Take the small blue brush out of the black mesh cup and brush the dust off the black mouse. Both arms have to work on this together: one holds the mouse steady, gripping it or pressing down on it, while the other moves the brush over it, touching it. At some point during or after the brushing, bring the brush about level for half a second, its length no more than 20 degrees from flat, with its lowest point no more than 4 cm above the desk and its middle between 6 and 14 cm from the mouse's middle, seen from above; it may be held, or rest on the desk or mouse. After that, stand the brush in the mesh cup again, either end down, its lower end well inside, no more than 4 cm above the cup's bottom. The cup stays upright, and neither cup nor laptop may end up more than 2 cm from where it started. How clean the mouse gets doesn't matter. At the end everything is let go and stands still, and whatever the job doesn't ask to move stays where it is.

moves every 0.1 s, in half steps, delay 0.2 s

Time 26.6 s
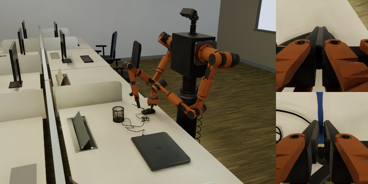C520 R505708728520598500502500600007e538673763 L530711734499571570600502500000e591678635

R497506478 L502506496
R497502502e486502514 L502508496
R496498522e481508529 L502506496
R497498524 L501506497
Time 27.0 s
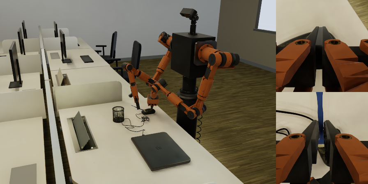C520 R504709724520598499502500600007e538672761 L530711734499571570600502500000e591678635

R497500521 L502506496
R496502527 L502506496
R497502524 L502508496
R497504524 L502506496
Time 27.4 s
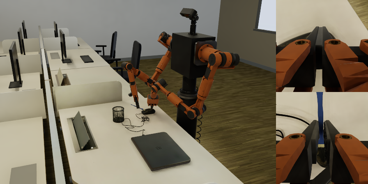C520 R503709729520598500502500600007e536673766 L530711734499571570600502500000e591678635

R496506527 L502506496
R498506523 L502506496
R500504522 L502506496
R500502526 L501508494
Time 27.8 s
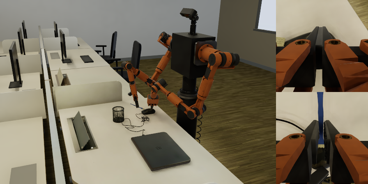C520 R502710734520598499502500600007e536674770 L530711734499571570600502500000e591678635

R501502519 L501506494
R497506514501500487494 L502506496
R498510516500500474494 L502506496
R495508518499500469494 L498496501
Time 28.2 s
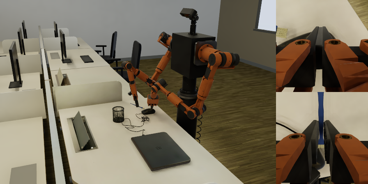C520 R503711738524597500501499600007e534675773 L530711734499571570600502500000e591678635

R494508516499500469494 L496486505
R496504508499500484494 L497490502
R497506509501500483494 L501488497
R497508514500500474494 L503484493
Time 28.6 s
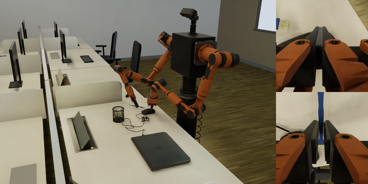C520 R502712741541591500502500600007e528672773 L530711734500572569600500500000e590678635

R495504511499500484494 L503482493
L501482494
L503482493
L503480493
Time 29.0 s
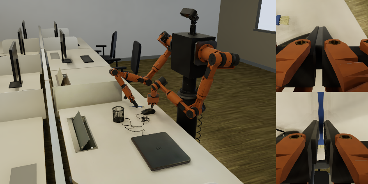C520 R501714744552586500501500600007e523670774 L531708733500572569600500500000e590677635

L503480493
L501482494
R500488500 L501484494
R500476500 L501484494
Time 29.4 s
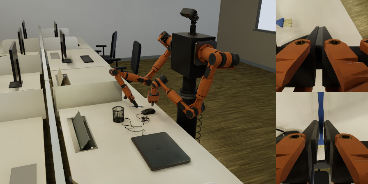C520 R501714744552586500501500600007e523670774 L531704731500573569600500500000e589677635

R500478500 L502488496
R500478500e487496506 L502488496
R500474500e486494504 L501486494e489496488
R498478501 L502488496e489496488
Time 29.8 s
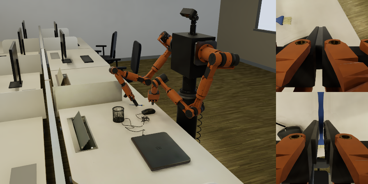C520 R502709743552586499501500600007e522669774 L532701730500573569600500500000e588677634

R500478500 L501488494
R500474500 L501486494
R499478498 L502488496
R500490500 L502496499
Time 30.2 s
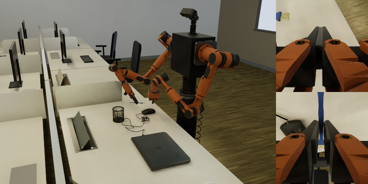C520 R501704744552586500501500600007e520668774 L532698729500573569600500500000e586676633

hold
hold
hold
R485500488500498507494e497496495
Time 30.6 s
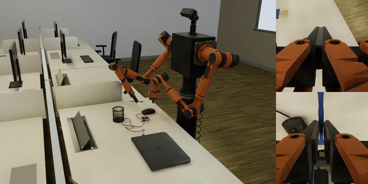C520 R501703744551586500501500600007e519667773 L532697729500572569600500500000e586676633

R446498462495490529494e487488487
R400486425489478555494e477480477
R367460389485468575494e471470467
R357426360481460584494e466464463
R372398343480456585494e465462466
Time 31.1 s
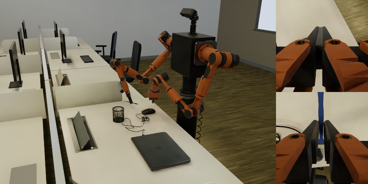C520 R486700732525597499489504599007e516664770 L532697729500572569600500500000e586676633

R403384346480458578494e470464469
R440392370483464562494e476470475
R470428419490478535494e485480484
R491472468497492514494e494492494
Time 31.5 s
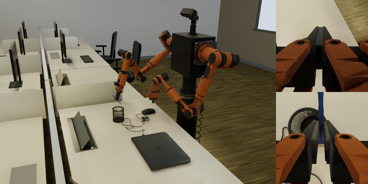C520 R461677698466592482455501589007e509657763 L532697729500572569600500500000e586676633

R498494494
hold
hold
hold
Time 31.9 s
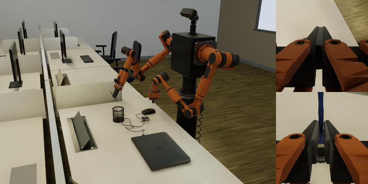C520 R460673694461590479452499587007e508655761 L532697729500572569600500500000e586676633

R501514502501500497494 L500500500500500500540
R504524502 L500498500500500500540
R504526502 L500500500500500500540
R504526502502498496494 L500500500500500500540
R504528502 L500500500500500500532
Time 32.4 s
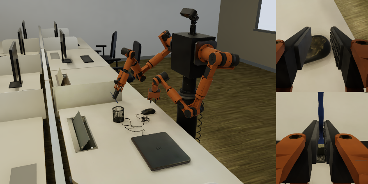C520 R460676694462590479452500588007e509656762 L532697729500573569600500500033e586676633

R504524502502500496494 L500500500500500500521
R504526502 L500500500500500500507
R504528502501500497494
R505526504
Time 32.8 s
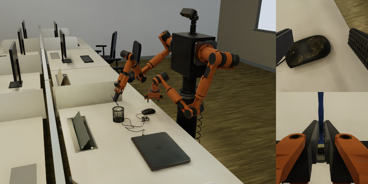C520 R461682694464591480451500587007e511659764 L532697729500573569600500500071e586676633

R507524503
R508526504
R509528506
R508524504
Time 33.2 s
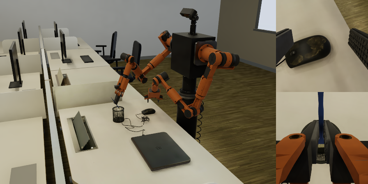C520 R462687695465592480451500587007e513661765 L532697729500573569600500500071e586676633

R508524504
R509526506
R511526505
R508522504
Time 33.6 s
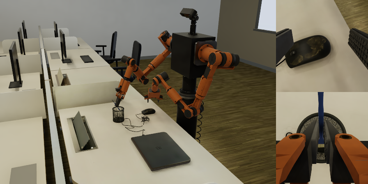C520 R464693696465592480451500587006e516664768 L532697729500573569600500500071e586676633

R504522502
R501522502
R501520502
R501518502
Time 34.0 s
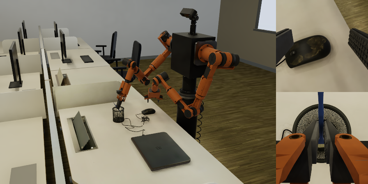C520 R465697696465592480451500587006e518667770 L532697729500573569600500500071e586676633

R500514500
R500514500
R501512502
R501510502
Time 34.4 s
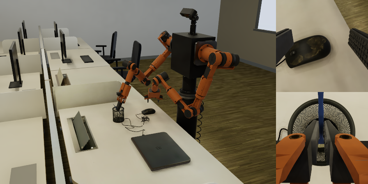C520 R465700696465592480451501587006e519668771 L532697729500573569600500500071e586676633

R500510500
R500510500
R500508500
R500506500
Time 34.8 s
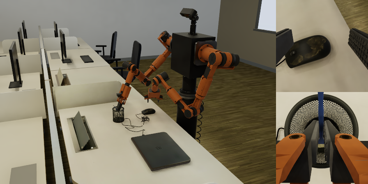C520 R465702696465592480451501587006e520669772 L532697729500573569600500500071e586676633

R500506500
R500508500
R501508502
R501506502
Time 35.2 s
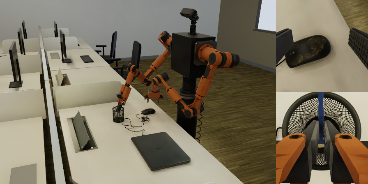C520 R465703696465592480451501587006e521669772 L532697729500573569600500500071e586676633

R500504500
R500504500
R500504500
R500506500
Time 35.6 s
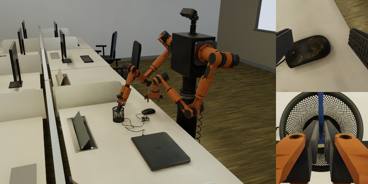C520 R466704696465592480451500587006e521670773 L532697729500573569600500500071e586676633

R500506500
R500506500
R501504502
R501504502
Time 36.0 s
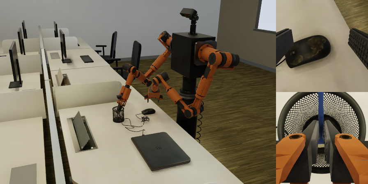C520 R466706696465592480451501587006e521670773 L532697729500573569600500500071e586676633

R500504500
hold
hold
hold
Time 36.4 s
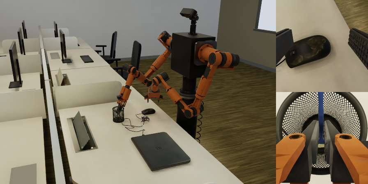C520 R466706696465592480451500587006e522670773 L532697729500573569600500500071e586676633

hold
R500500500502500499518
R500500500502500499518
R498500501500500500516
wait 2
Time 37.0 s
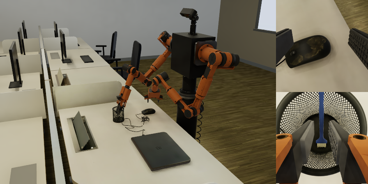C520 R465707697466592481451500587023e521670773 L532697729500573569600500500071e586676633

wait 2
R503488501
R504476502
R503480501
R503480501
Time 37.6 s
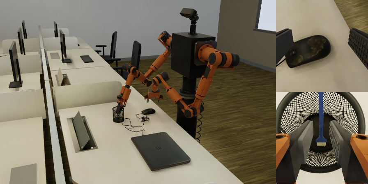C520 R466705697466592481451500587023e521670773 L532697729500573569600500500071e586676633

R504474502
R501478502
R501480502
R504476502
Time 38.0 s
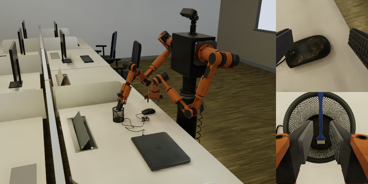C520 R466700698465592481451500587023e520668771 L532697729500573569600500500071e586676633

R503478501
R503478501
R504474502
R503480501
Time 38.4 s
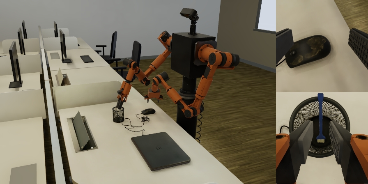C520 R467696698465592481451500587023e518667770 L532697729500573569600500500071e586676633

R503480501
R504474502
R501478502
R500490500
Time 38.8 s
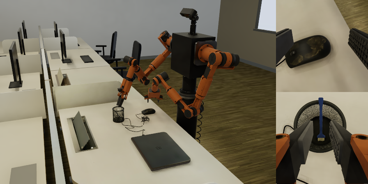C520 R468691698465592481451500587023e517666769 L532697729500573569600500500071e586676633

hold
hold
hold
hold
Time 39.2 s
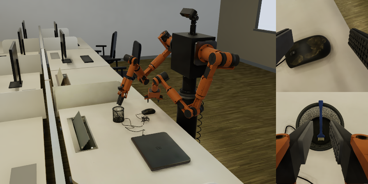C520 R468690698465592481451500587023e516665768 L532697729500573569600500500071e586676633

hold
hold
hold
hold
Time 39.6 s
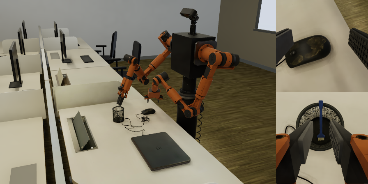C520 R468689698465592481451500587023e516665768 L532697729500573569600500500071e586676633

hold
hold
hold
hold
